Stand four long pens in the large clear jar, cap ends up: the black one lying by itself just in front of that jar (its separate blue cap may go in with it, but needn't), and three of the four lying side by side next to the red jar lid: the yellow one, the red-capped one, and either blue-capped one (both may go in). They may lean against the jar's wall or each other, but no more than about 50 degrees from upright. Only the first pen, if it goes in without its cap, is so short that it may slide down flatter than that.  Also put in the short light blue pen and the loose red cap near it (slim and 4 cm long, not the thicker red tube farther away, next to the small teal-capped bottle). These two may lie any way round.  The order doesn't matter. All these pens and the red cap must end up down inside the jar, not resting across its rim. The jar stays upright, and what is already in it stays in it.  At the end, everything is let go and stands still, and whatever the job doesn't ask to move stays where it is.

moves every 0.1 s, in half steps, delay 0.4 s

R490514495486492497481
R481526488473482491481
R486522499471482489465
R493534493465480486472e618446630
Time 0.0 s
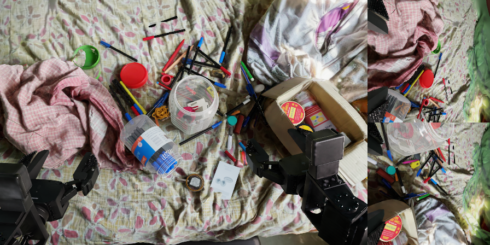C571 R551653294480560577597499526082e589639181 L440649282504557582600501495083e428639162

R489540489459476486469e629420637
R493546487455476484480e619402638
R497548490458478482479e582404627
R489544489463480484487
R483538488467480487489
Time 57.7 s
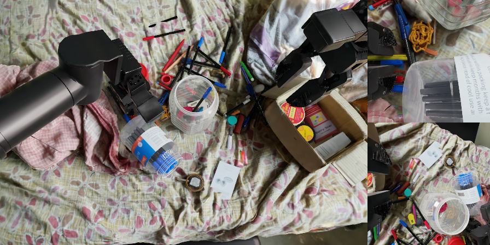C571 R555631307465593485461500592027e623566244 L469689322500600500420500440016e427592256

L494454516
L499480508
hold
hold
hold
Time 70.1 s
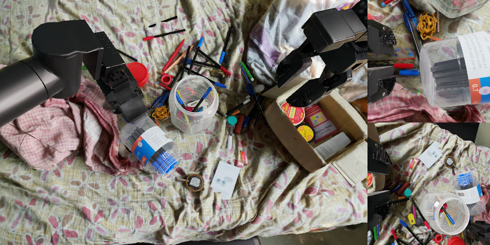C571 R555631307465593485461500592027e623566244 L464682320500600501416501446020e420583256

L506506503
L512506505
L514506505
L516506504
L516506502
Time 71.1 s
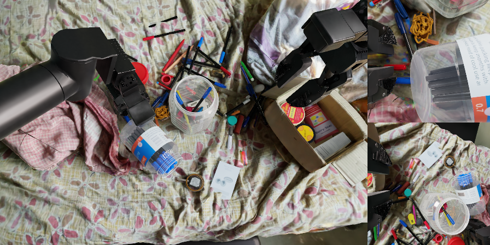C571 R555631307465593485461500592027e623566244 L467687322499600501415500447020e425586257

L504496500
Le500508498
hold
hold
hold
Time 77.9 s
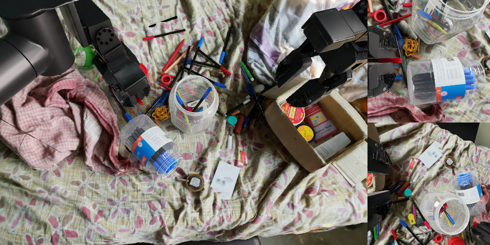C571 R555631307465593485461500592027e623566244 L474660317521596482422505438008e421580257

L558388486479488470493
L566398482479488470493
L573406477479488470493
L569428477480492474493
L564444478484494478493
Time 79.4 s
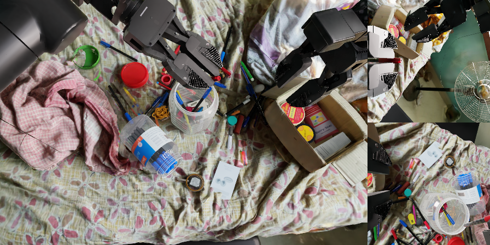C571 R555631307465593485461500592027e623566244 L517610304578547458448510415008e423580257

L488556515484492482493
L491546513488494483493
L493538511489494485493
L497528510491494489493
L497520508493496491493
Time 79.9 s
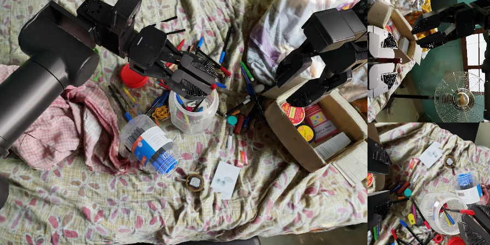C571 R555631307465593485461500592027e623566244 L516625307588524459457505410008e428596255

L497514508495498491493
L497510508497498494493
L499508506497498494493
L497506506497498494493
L502506504496498496493e548498503
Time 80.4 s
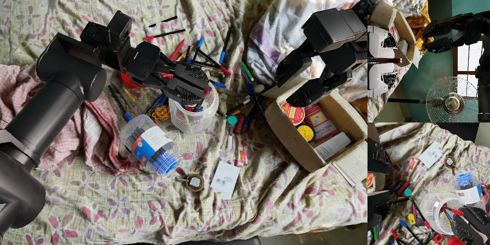C571 R555631307465593485461500592027e623566244 L514635309591512461461501408008e438603255

L501506506498496496493e532500501
L498508504500498498493
L498504502500502500514
L500496502500502498510
L502496502500504498508
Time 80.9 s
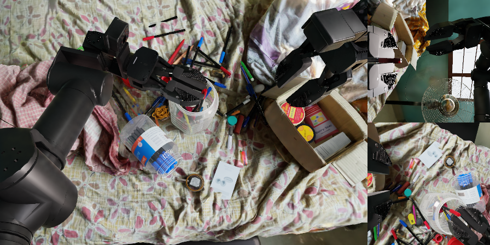C571 R555631307465593485461500592027e623566244 L514638310593506463463500407008e449605255

L502496502
L502496502
hold
hold
hold
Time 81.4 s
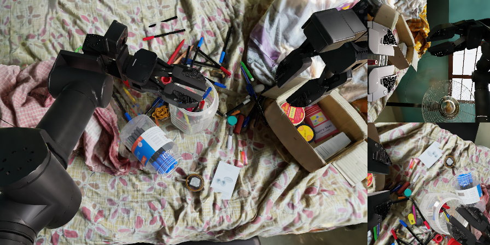C571 R555631307465593485461500592027e623566244 L513639310593506464464500407016e451605255

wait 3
L476470504500496502500
L451440507502494504500
L417448502503486512510e304462473
L414472497504480517510e337460458
L440494492501486512508
L444496494501484512511
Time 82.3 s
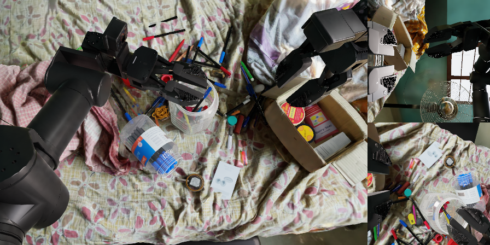C571 R555631307465593485461500592027e623566244 L512635311594506465465500406017e443604254

L438494500502480516509
L440494500503482514507
L446494501503484512511
L448498497501484512509
L443496502503482512507
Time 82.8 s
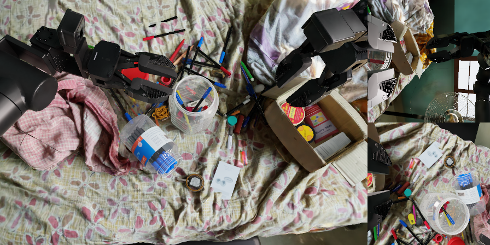C571 R555631307465593485461500592027e623566244 L495630312597517481481498402029e410596246

L468498499501490508500
L476498498501492506509
L476500500501492506508
L470500501501492506506e480498476
L476500502499492506500e484500480
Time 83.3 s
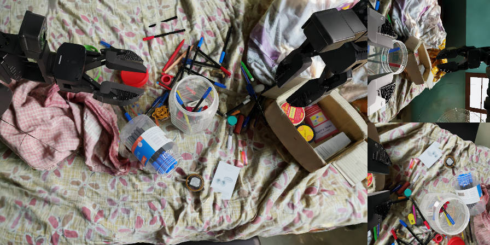C571 R555631307465593485461500592027e623566244 L482628312596527495495499400042e395589236

L482498500500494504500
L484500500502496502500
L486500501502494502500
L486500501502494504500
L484500500500496504500
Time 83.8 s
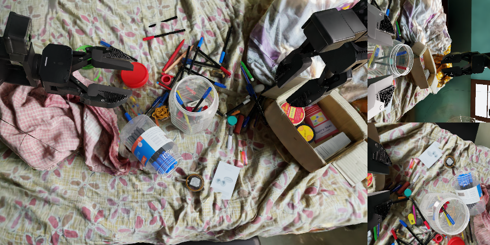C571 R555631307465593485461500592027e623566244 L476627312595532501502499400049e391588232

L488498501
L494500501
hold
hold
hold
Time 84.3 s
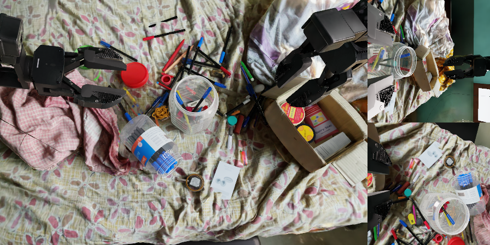C571 R555631307465593485461500592027e623566244 L473627312594534505505500400049e389586229

hold
hold
hold
hold
hold
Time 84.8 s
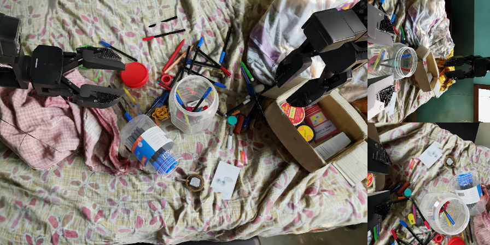C571 R555631307465593485461500592027e623566244 L473627312594534505505500400049e388586229

hold
hold
hold
hold
hold
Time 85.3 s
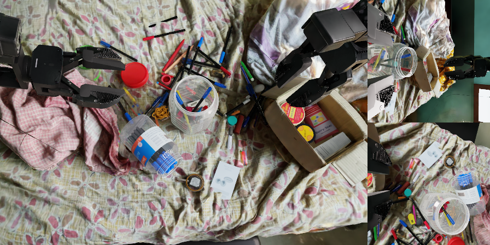C571 R555631307465593485461500592027e623566244 L473627312594534505505500400049e388586229

done
